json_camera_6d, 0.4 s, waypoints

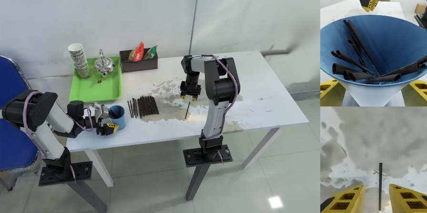R 150 -42 1058, 0 60 80, 96 21 -16, 30. L -216 67 964, 91 -5 42, 32 72 -62, 69. Camera 851, 1 -62 -79
{"right": {"position": [0.150, -0.042, 1.058], "rotation": [0.266, -0.770, 0.580, 0.964, 0.211, -0.163], "gripper": 0.030}, "left": {"position": [-0.216, 0.067, 0.964], "rotation": [0.268, -0.693, -0.669, 0.323, 0.719, -0.616], "gripper": 0.069}}

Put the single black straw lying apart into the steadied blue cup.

{"right": {"position": [0.154, -0.037, 1.060], "rotation": [0.273, -0.760, 0.590, 0.962, 0.209, -0.176], "gripper": 0.030}, "left": {"position": [-0.216, 0.067, 0.964], "rotation": [0.268, -0.695, -0.667, 0.323, 0.717, -0.618], "gripper": 0.065}}
